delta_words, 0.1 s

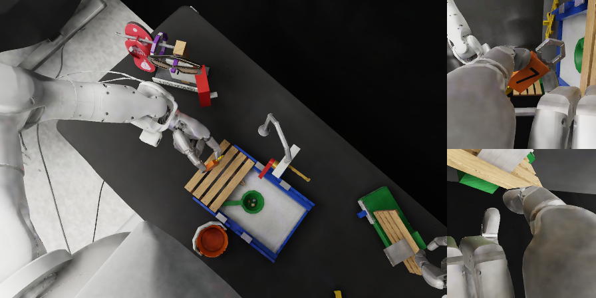R 468 803 -63, -12 96 25, -89 0 -45, 14, tips -39 -87 192, -35 -106 191, -19 -80 96, 0 -82 92, 20 -87 81. L -41 855 138, 30 13 -95, 61 74 29, 20, tips -41 86 194, -40 114 195, -17 78 100, 1 80 93, 21 83 84. Camera 998, 0 98 21, 100 0 0

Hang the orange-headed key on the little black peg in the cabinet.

R tipaway 0 open 3t500499500i500501500l500500500 L left 6 up 2 away 12 tipnear 6 ccw 4 close 20t500500500r500500500
